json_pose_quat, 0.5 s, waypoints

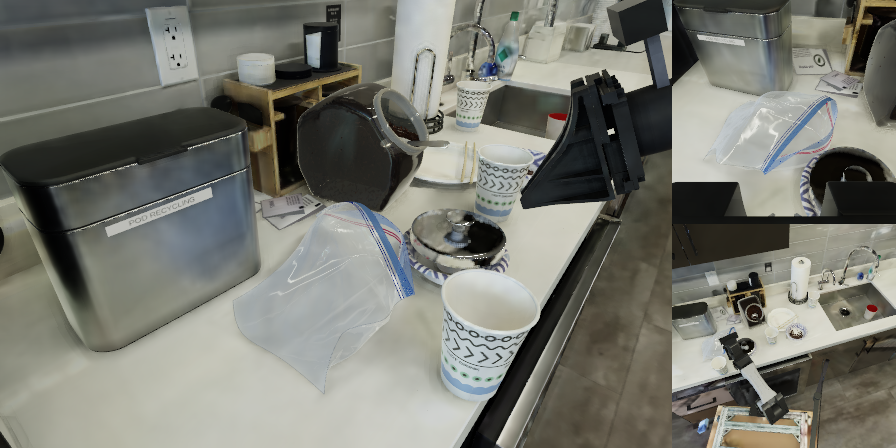R 243 213 182, 68 56 -48, 62 -79 -4, 15. Camera 1 567 384, 75 -39 -53, -46 -89 1
{"arm": {"position": [0.243, 0.213, 0.182], "rotation": [0.184, -0.816, -0.271, -0.475], "gripper": 0.015}}

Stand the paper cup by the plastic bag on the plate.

{"arm": {"position": [0.207, 0.233, 0.173], "rotation": [0.208, -0.789, -0.353, -0.457], "gripper": 0.014}}
